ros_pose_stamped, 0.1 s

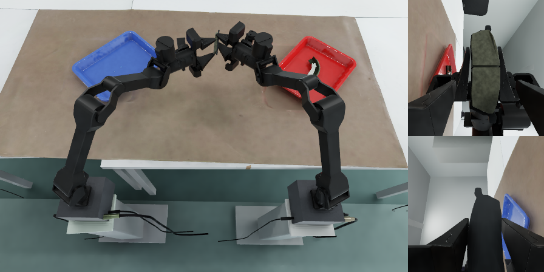R 544 -56 190, 63 78 -2, -1 -1 -100, 30. L 503 -33 189, 49 -87 0, 0 0 100, 64. Camera -158 -8 835, 43 0 -90, 1 -100 1
right_pose: {position: {x: 0.5438, y: -0.0563, z: 0.1902}, orientation: {x: -0.672, y: 0.238, z: -0.233, w: 0.662}}
right_gripper: {position: 0.0304}
left_pose: {position: {x: 0.5027, y: -0.0325, z: 0.1895}, orientation: {x: 0.684, y: 0.182, z: 0.179, w: 0.683}}
left_gripper: {position: 0.0643}

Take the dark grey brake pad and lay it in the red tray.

right_pose: {position: {x: 0.5435, y: -0.0562, z: 0.1929}, orientation: {x: -0.670, y: 0.236, z: -0.234, w: 0.664}}
right_gripper: {position: 0.0097}
left_pose: {position: {x: 0.4910, y: -0.0056, z: 0.1906}, orientation: {x: 0.679, y: 0.191, z: 0.187, w: 0.684}}
left_gripper: {position: 0.0644}
